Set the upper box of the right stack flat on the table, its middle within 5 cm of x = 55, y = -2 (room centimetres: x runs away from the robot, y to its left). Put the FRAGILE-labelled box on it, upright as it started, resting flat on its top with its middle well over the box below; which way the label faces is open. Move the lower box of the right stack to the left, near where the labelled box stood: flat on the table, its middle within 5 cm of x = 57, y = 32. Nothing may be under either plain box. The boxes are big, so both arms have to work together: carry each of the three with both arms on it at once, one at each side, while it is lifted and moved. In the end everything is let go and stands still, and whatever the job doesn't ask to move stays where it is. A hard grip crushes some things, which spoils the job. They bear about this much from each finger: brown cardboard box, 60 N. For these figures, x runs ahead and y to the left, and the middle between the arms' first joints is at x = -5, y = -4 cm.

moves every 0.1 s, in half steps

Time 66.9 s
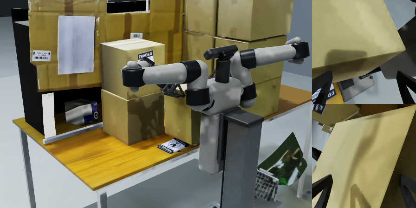C520 R568641715411545501538573557090e654582650 L527643668580560498525463410089e479593582

R365486427495458537500 L418490432477448481500
R367486429494458532500 L426490433483446486500
R368488424493458528500 L428488433488446490500
R372486420492460525500 L430488431492448494500
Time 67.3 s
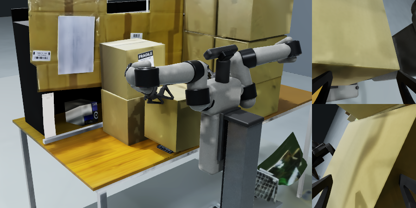C520 R545641705407529479510579561090e651585668 L511643654581554521552450430089e492587561

R374484417492462522500 L431486433494448498500
R379484410495466519500 L438484428497450497500
R385486407495468519500 L443486424497450497500
R391488399493472518500 L446488421498452499500
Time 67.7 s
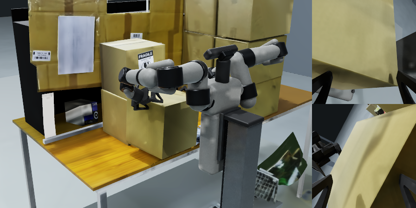C520 R523641692410518461491580559090e642592688 L497642638569556546572447455089e511584548

R394486396494474516500 L446488421500452497500
R399484390496476515500 L442488423498454499500
R400482389496480517500 L440490422498456499500
R402484393496484515500 L439488426498460499500e559486494
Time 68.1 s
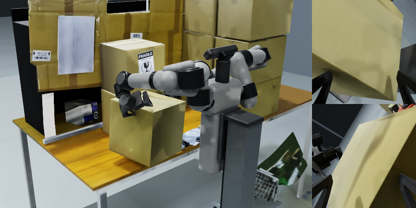C520 R503641676413511452479580556090e627602704 L483642622550559564583447483089e527583542

R402482393497486516500 L437490429498460499500e544482503
R396478406500490516500 L428488446500464497500
R391474415500494516500 L420486455501466498500
R384472430501500514500 L409482472500470500500
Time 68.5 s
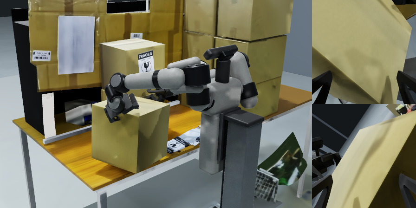C520 R482640662413506451474578556090e604615713 L467640609532561573585448506089e529580543

R381468440501502514500 L402482484500474500500
R379468455503506513500e372556495 L395482501501478498500
R377466463503508513500e376548483 L390484510501478498500e425488531
R378470475502512510500 L387486523502480501500e417492538
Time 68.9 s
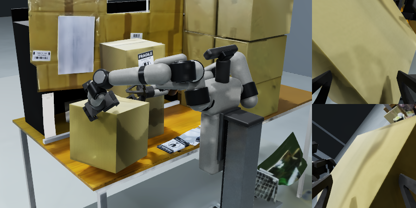C520 R458638658409503458475576560090e580625712 L444636606517563576584450522090e517579547

R380472481504512508500 L388492529503482500500
R384468492504514508500 L390502539504486498500
R387470502504516508500 L391500550504488501500
R394476516502518507500 L395502564506488502500
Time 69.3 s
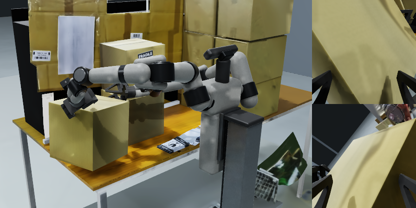C520 R435638661405502470482574565090e562627704 L420636612505563578582453532090e500582555

R400478524502518507500 L399504572507490501500
R408486536502520504500 L406512583510492500500
R416492542500524503500 L412520591510494503500
R425496547499526502500 L418528596511494506500
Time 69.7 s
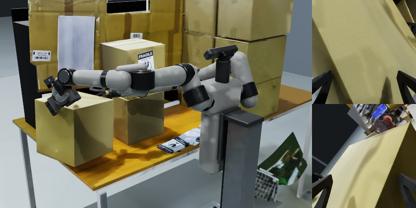C520 R418639673401503487493573568090e549627695 L400638626497559581581455536090e484592565

R430496546499526502500 L420524597512494507500
R447512552498532499500 L439536605512498505500
R461524556499536494500 L455548611512500505500e447582555
R482536553499534492500 L483558602509504502500e461574541
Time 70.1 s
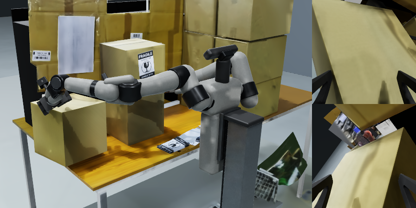C520 R409646687401508511514573567090e541626686 L386644644491553584583458536090e473605576

R493536546499530492500 L504568586506506499500
R499524536499524494500 L511554571503506497500
R500512528499520494500 L510528566504506498500
R500516518499514494500 L515524554505506497500
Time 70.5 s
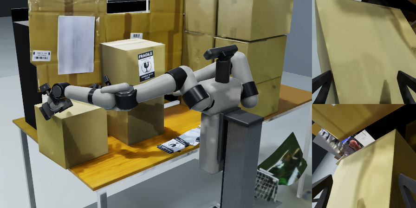C520 R409650696405512527528573563090e537626681 L385653654490553584584460535090e470613581

R501528514500510497500 L520530545505506497500
R502534507e491498480 L522534536505506494500
R503542505e493498481 L526540532504508493500
R513538516501502493500 L521534522505508491500
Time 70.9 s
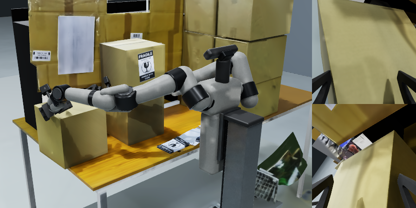C520 R409651697405510530527573562088e536625678 L383655656488552585585462536090e469615582

R523536529499504492500 L515528510505506491500
R526534532500504490500 L510524500503504490500
R525528536500506490500 L500520490502502491500
R517516527501506493500 L501520493499500494500
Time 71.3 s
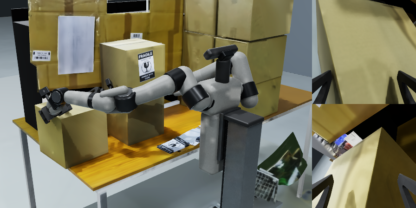C520 R412656700406514531531572562088e538626681 L383658655491550586585458533090e469616584

R507502519 L501510496
R504500511 L499502494
R504498511
R503498513
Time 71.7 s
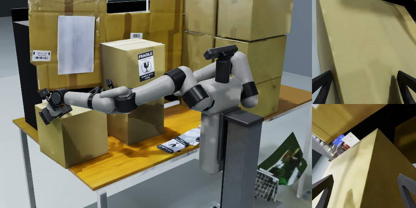C520 R412656701406515532532572562088e538627682 L384659656491550586584458533090e469617584

R504498511
R502498507
R502498507
R501498506
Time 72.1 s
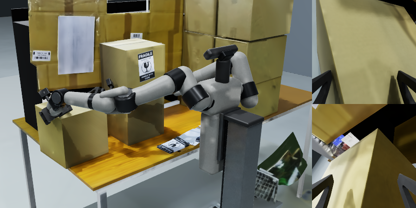C520 R412656701407515532533571562088e538626681 L384659656491550586584457533090e469617584

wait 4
R487500484 L502502504
R476500467 L503502505
R467496449 L513500516
R464496437497494503500 L520500527
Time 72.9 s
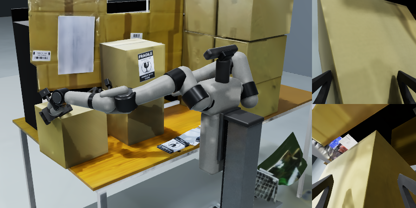C520 R410656701408515537537570561088e534625675 L383659655488552585584459536090e469616583

R474498447497492503500 L518498522
R484500450496490502500 L518496525505506497500
R486500452496488502500 L518496525505508497500
R486500454499490502500 L518496525505508497500
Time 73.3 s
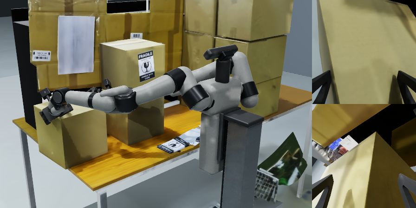C520 R409656701409515538537570561088e533623671 L384659655487553584583460538090e469616582

R487500456497490500500 L516498524505508497500
R487500456496490502500 L518498522505508497500
R487500456496490502500 L518500522505506497500
R486500457497490500500 L518498525505506497500
